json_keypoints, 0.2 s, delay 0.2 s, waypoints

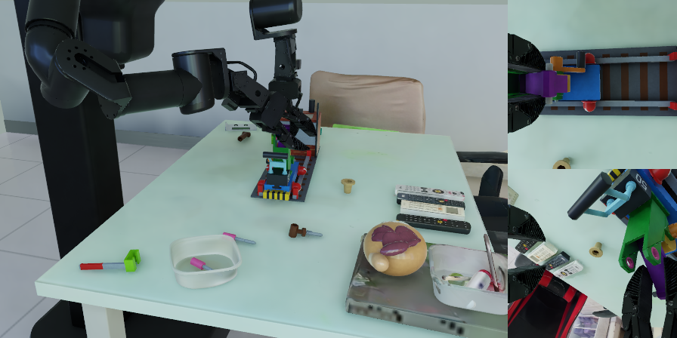R 461 -19 192, 62 45 -63, 32 59 74, 30. L 375 119 155, 1 0 -100, 100 4 1, 29. Camera 648 -1114 556, -26 89 -37, 96 28 0
{"right": {"points": [386.4, -73.4, 267.9, 453.3, -33.7, 173.2, 469.3, -4.0, 210.2]}, "left": {"points": [373.2, 119.7, 275.1, 399.2, 120.2, 155.3, 350.0, 118.0, 154.8]}}

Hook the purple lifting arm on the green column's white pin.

{"right": {"points": [386.5, -73.6, 267.9, 453.3, -34.3, 172.9, 469.7, -4.0, 210.7]}, "left": {"points": [371.7, 142.7, 268.3, 396.8, 128.0, 149.6, 350.6, 125.6, 149.2]}}
